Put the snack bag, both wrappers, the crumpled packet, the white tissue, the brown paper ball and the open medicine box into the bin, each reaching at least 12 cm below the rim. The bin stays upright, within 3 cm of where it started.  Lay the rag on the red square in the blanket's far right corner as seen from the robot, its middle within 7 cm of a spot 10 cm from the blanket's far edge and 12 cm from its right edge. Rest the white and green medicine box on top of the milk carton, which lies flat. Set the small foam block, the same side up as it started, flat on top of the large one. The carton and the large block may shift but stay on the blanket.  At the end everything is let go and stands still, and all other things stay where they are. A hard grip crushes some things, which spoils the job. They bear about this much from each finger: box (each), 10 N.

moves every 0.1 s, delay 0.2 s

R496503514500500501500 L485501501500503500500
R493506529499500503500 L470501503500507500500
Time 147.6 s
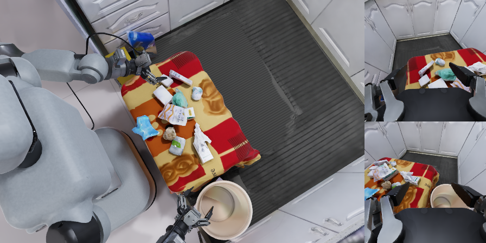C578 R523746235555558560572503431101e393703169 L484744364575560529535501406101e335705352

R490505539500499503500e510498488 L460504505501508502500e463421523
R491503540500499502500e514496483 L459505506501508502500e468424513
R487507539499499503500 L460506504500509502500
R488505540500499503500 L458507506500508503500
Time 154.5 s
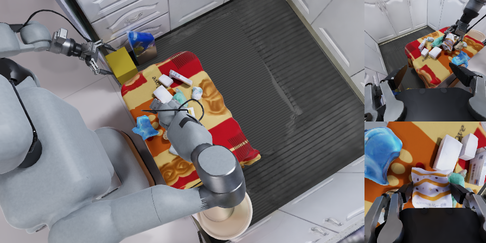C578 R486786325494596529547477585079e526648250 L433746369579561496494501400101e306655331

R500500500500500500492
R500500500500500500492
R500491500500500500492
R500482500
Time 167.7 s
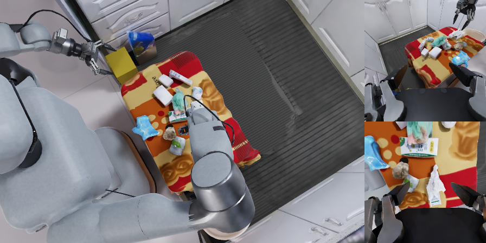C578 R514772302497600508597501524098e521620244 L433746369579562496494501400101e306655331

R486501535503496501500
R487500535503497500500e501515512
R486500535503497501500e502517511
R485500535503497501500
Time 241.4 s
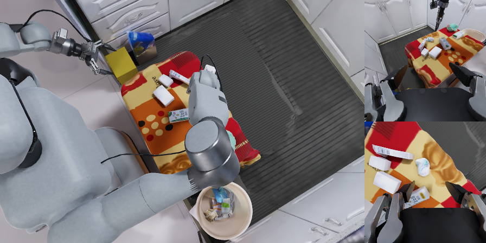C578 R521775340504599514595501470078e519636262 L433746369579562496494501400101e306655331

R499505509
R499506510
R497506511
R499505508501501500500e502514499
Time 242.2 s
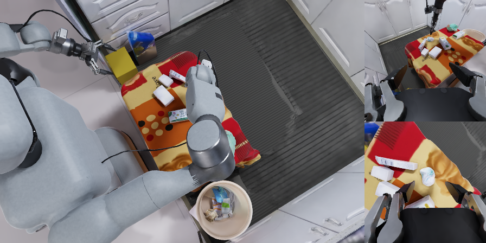C578 R519779349505598517595501468078e519646264 L433746369579562496494501400101e306655331

R499503505
R500502504e501508498
R501501502e502507497
hold
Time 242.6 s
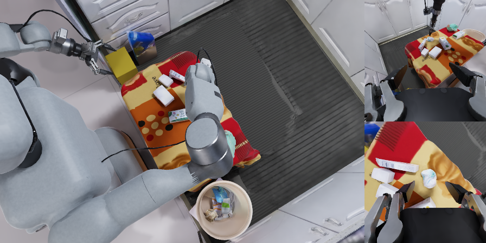C578 R519780351505598517595501468078e518648265 L433746369579562496494501400101e306655331

R502500499
hold
hold
hold
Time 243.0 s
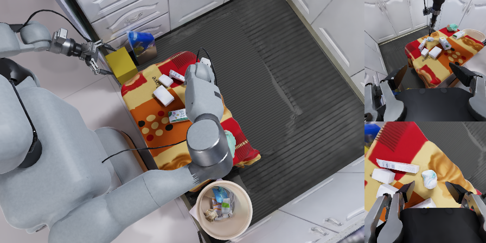C578 R519780351504598517595501468078e519650265 L433746369579562496494501400101e306655331

hold
R501515500
R501530500501500499500
R499539498
R497530498e499529500
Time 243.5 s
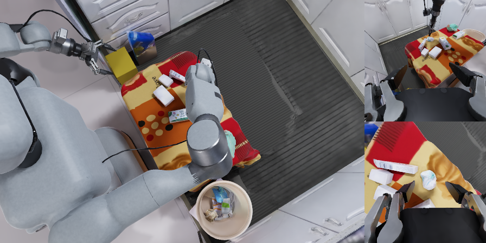C578 R520784351505598518595501468078e519652265 L433746369579562496494501400101e306655331

R500519500e499522498
R499512502
R500511501
R499506501500500500492
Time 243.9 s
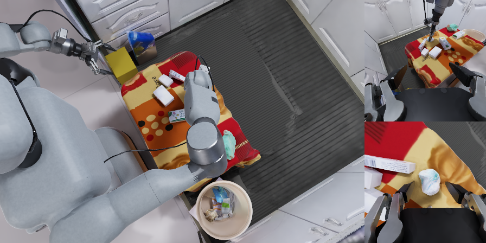C578 R519794350506598518595500468078e518661266 L433746369579562496494501400101e306655331

R499503501500500500492
R500500501500500500484
R500500501500500500484
R499500501500500500484
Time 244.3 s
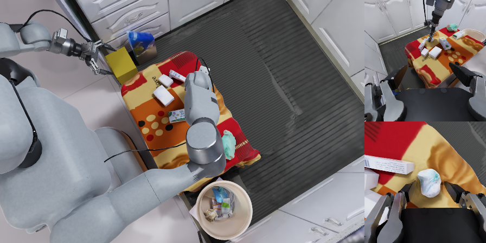C578 R519796350506598518595500468070e518663266 L433746369579562496494501400101e306655331

R499500501500500500484
R499500500500500500484
R500500500500500500484
R500500500500500500484
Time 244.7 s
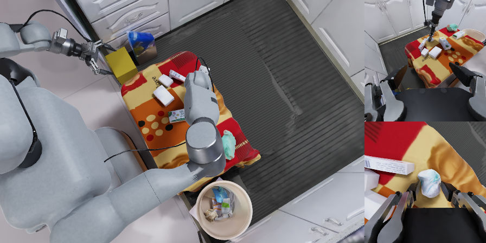C578 R519796351506598518595500468050e517663266 L433746369579562496494501400101e306655331

R500500500500500500484
R500500500500500500492
R500500500500500500492
R500491500500500500492
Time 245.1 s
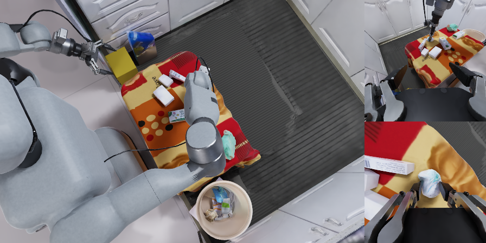C578 R519796351506598518595500468043e517663266 L433746369579562496494501400101e306655331

R500482500
R501460501e510479486
R501444501e512470482
R499458504
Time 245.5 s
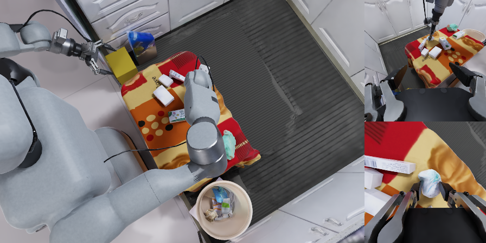C578 R519792350506598517595500468043e518660265 L433746369579562496494501400101e306655331

R498482503
R498499498
hold
hold
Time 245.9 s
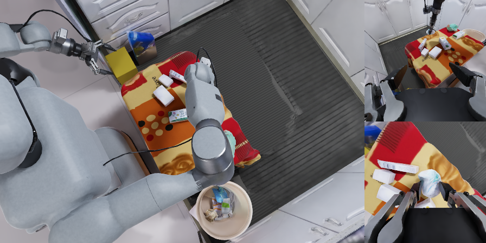C578 R519779351506598518595500468043e521653261 L433746369579562496494501400101e306655331

hold
R504500485498501500490
R507501470497501500490
R508502462497502500490
R507502462497502501490
R505502463496501501490
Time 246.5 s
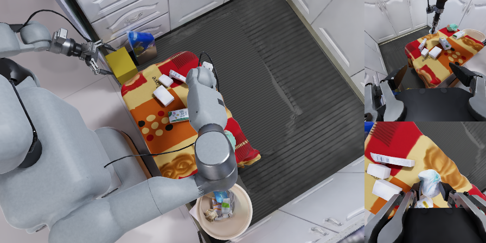C578 R521779343506599515594499467043e523651257 L433746369579562496494501400101e306655331

R507501464496501500490e505485485
R506501464496501500490e504484486
R507501463496501501490
R507502462497502501490
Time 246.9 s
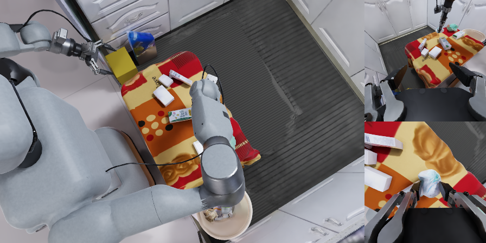C578 R524780329506599510593498465043e526648249 L433746369579562496494501400101e306655331

R507502462497502500490
R507502463496501500490e501482489
R507501464496501501490e499479494
R509500463496501500490
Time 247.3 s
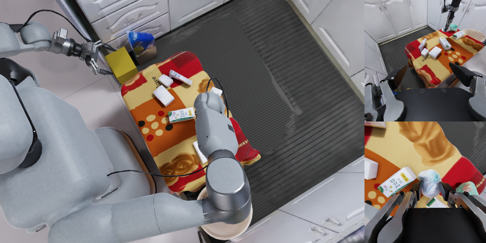C578 R527781314505600505593497462043e528644241 L433746369579562496494501400101e306655331

R509501462497502500490
R507502462497502500490
R507502463496502501490e497483495
R506502464496501501490e496480500
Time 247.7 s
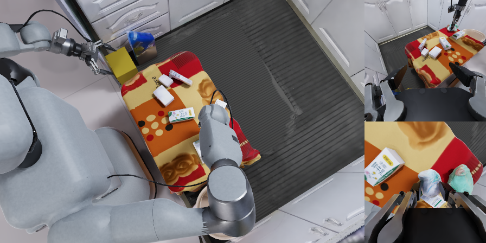C578 R531781299505600500592496460043e528638237 L433746369579562496494501400101e306655331

R510501463496501499490
R508501462496502500490
R507501462497502501490e497487494
R508501463497501500490e496484499
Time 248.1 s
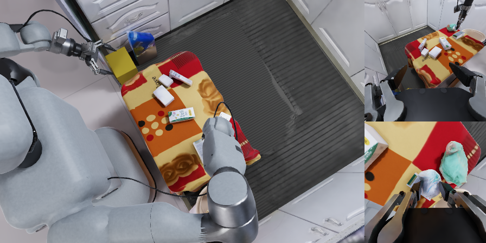C578 R534782285504600495591494459043e527632234 L433746369579562496494501400101e306655331

R510501461496501499490
R507502462496502501490
R507502463496502501490e497490498
R508501463496502500490e496488503
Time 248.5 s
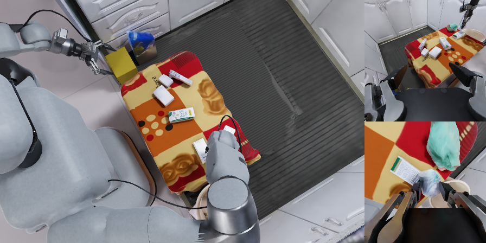C578 R537782270503599490590493457043e527628231 L433746369579562496494501400101e306655331

R509500462496501500490
R508501462496501500490
R507502462496502500490e498494500
R506502463497502501490e497493504
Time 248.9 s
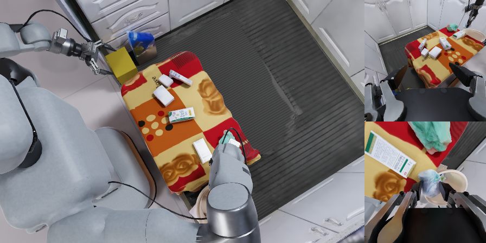C578 R540783255503599485589491456043e526625229 L433746369579562496494501400101e306655331

R509501462496502500490
R510501462497502500490
R509501463
R509501462499501500490e500498491
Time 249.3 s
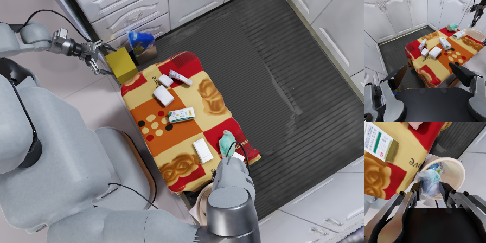C578 R543784241501598480588489454042e525623228 L433746369579562496494501400101e306655331

R508508465e502504493
R509514466
R507516468
R505524475
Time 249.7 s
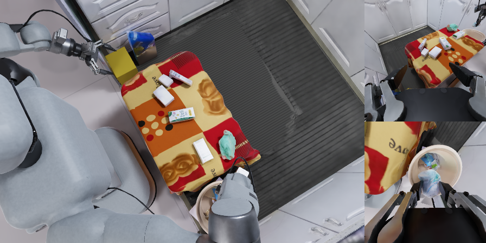C578 R546786227501598479588489453042e526624223 L433746369579562496494501400101e306655331

R505531483
R503536486e508535489
R503536487e507535487
R503536488
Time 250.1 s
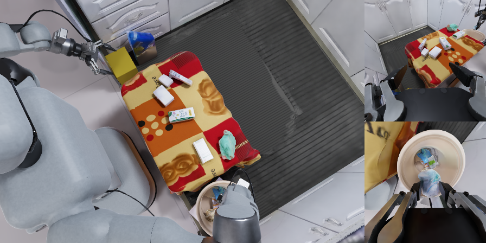C578 R549796218501598479588489453042e528633220 L433746369579562496494501400101e306655331

R504536489
R502536490501500499490
R500537492502500499490
R499537492503500499490e500535487
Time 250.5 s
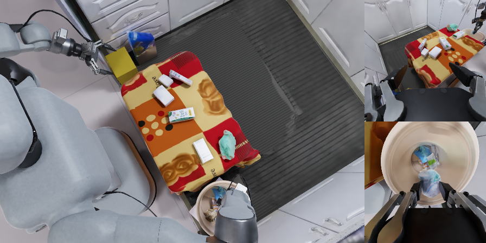C578 R550810213501598480588489453042e530646217 L433746369579562496494501400101e306655331

R498538494504500498490e498535483
R496538496505500498490
R494538498506500498490
R495538497506500498490
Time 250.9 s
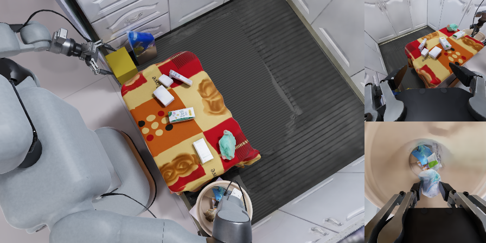C578 R549825211504599484588489453042e530660213 L433746369579562496494501400101e306655331

R495536495505500499490
R496531496504500499490e492531489
R499523497503500498490e493523490
R499519499503501498490
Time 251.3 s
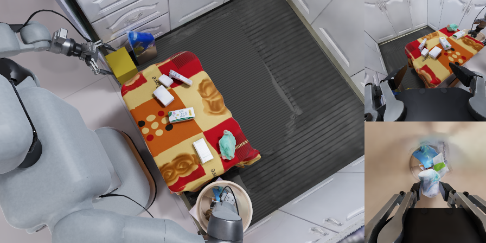C578 R547839210506600492588491452042e528673211 L433746369579562496494501400101e306655331

R499517499503500499490
R498514500
R499511500502500499490
R500509502
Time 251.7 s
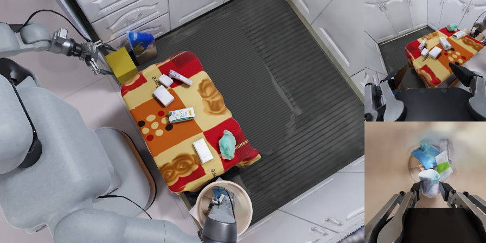C578 R546846209507600496587492452042e526680209 L433746369579562496494501400101e306655331

R499508500
R499507501
R500507502502499500490
R499507502
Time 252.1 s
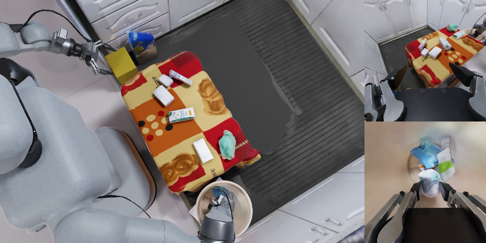C578 R546850208508600497587492452042e524684209 L433746369579562496494501400101e306655331

R500506500
R500503502501500499525
R500501502501500499525e499501495
R499501501500500500519
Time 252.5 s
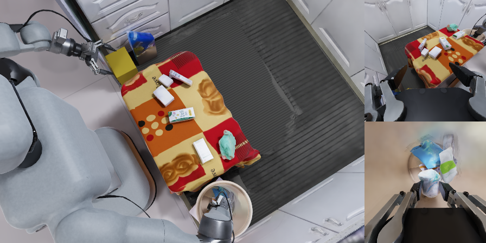C578 R546852209508600499587492452044e524686209 L433746369579562496494501400101e306655331

R499501500500501500506
hold
hold
hold
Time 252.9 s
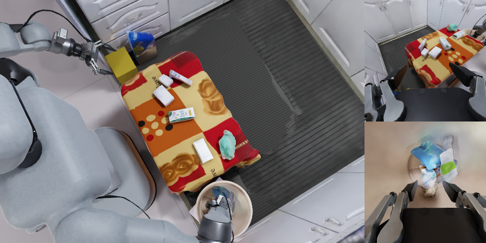C578 R545852209509600500587492452065e524685208 L433746369579562496494501400101e306655331

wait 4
R503475501496500502500
R506451502492500503500
R512436510492500503500
R507436510492500504500e510444489
R505437509491500504500e505448487
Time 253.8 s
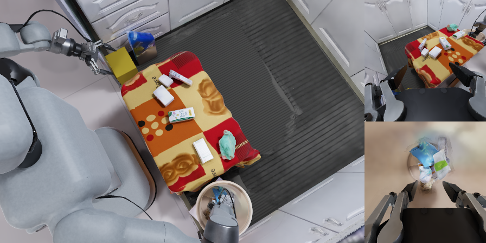C578 R547840208506599492587490452065e527675207 L433746369579562496494501400101e306655331

R505438512492501504500
R503438521499494503470
R501439521505488501470
R493442522507487502478
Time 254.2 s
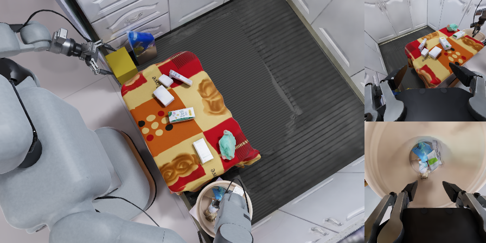C578 R549815211501598480588490455061e529654204 L433746369579562496494501400101e306655331

R490443526508487503493
R488452535508487502500
R487462541507487501500e493463509
R483478541506489502500e498476520
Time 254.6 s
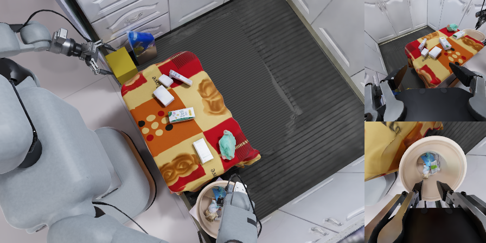C578 R548793221502599489596495471036e526635199 L433746369579562496494501400101e306655331

R486488537505490502500
R486494533504491502500
R487495536504491501500
R487497537505491501500
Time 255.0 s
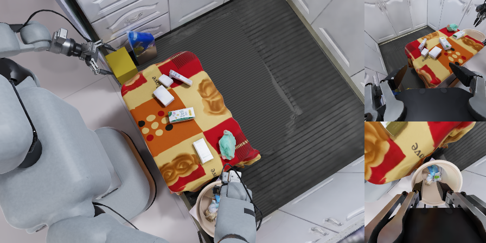C578 R543785236501600497599499485036e525626204 L433746369579562496494501400101e306655331

R486499536505491502500
R486499535504492502500
R486498537504491501500
R486498537504491501500
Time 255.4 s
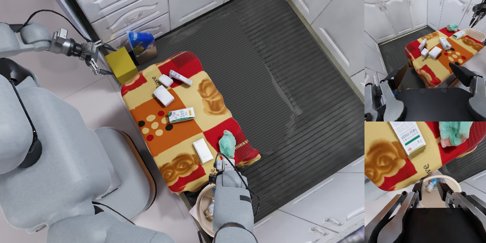C578 R538784250499600504600501497036e526626209 L433746369579562496494501400101e306655331

R485499536504491502500
R486499536505491502500
R488498536505491501500
R488498536504492501500
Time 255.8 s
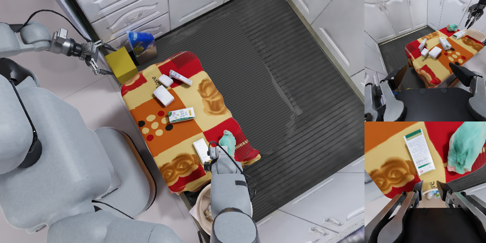C578 R533783265496599509599503510036e527627216 L433746369579562496494501400101e306655331

R488498537504492501500e503509509
R488499536505491501500e503511507
R488499536505492501500
R488499536504492501500
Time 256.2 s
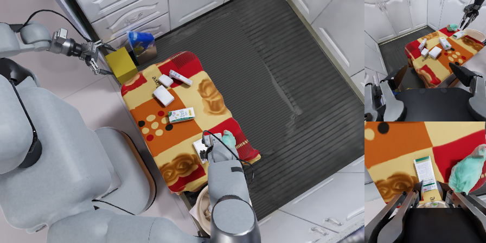C578 R528782279494599515597503522036e527629221 L433746369579562496494501400101e306655331

R488498537504491501500
R488498536505491501500e502511513
R488498536505491501500e502512511
R487499536504492502500
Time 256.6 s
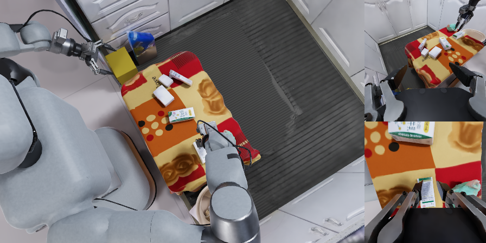C578 R524782293490597520594502534036e528632228 L433746369579562496494501400101e306655331

R488498538504492501500
R489498537505491501500
R489498536505491501500e501514513
R489499535504492501500e501516512
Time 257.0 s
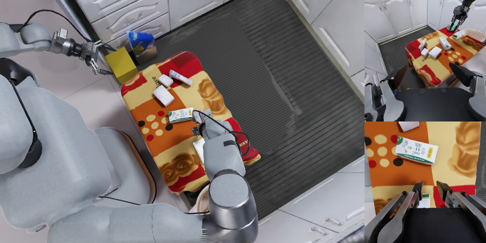C578 R518781307486596525589502545036e528636234 L433746369579562496494501400101e306655331

R488499537504492501500
R488498538505491501500
R489498537505492501500
R489499536504492501500e499521512
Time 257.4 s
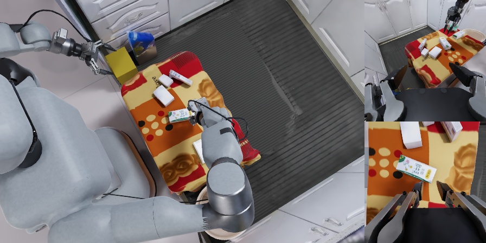C578 R514781321481594529583500556036e528641240 L433746369579562496494501400101e306655331

R488499536504491501500e500524510
R488498538505492502500
R488498538505492502500
R489498537505492501500
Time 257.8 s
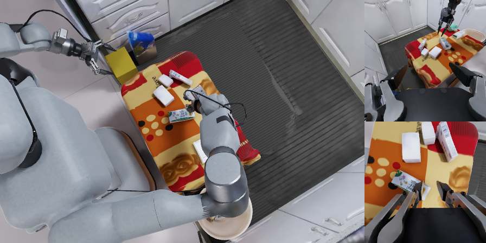C578 R509780335476592532575497566036e527648246 L433746369579562496494501400101e306655331

R490498536505492500500e495525514
R490498536504492501500e495528512
R488498535504494502500
R493499525503496501500
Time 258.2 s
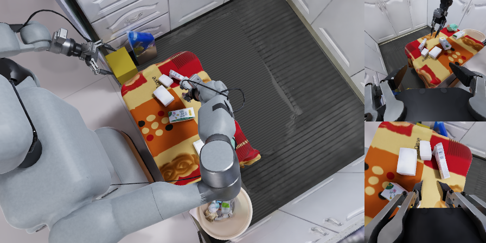C578 R504779349470589534566494574036e525654253 L433746369579562496494501400101e306655331

R495499518502496500500
R497500517502496500500e496518505
R495499517502496501500e496521503
R494499515502498502500
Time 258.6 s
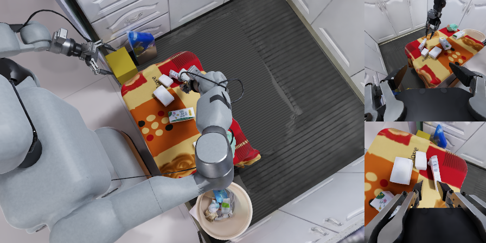C578 R501779359467588535561491579036e522660259 L433746369579562496494501400101e306655331

R496499512
R496499510501498500500
R497500507e498512500
R498500506501498500500e498514498
